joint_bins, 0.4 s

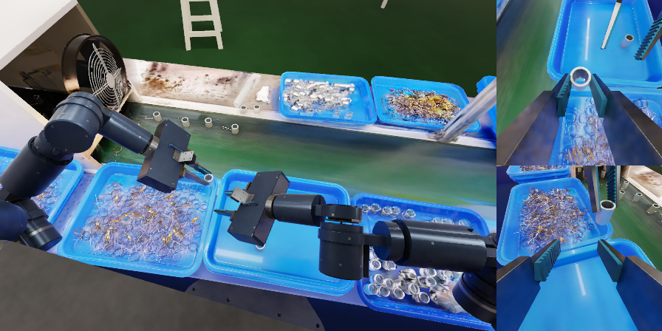R joints 148 -95 -5 92 36 -43 -151, 374 135 111, 14 76 -63, 98 -18 0, 48. L joints -102 -68 125 -130 -49 88 24, 427 206 119, 10 -64 -76, -99 -16 0, 24. Torso joints 545. Base. Head 14 57. Camera 152 21 675, 52 12 -85, 24 -97 1

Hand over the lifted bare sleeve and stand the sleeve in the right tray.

132 125 122 124 129 134 133 129 105 125 144 146 91 141 168 52 128 128 128 128 128 128
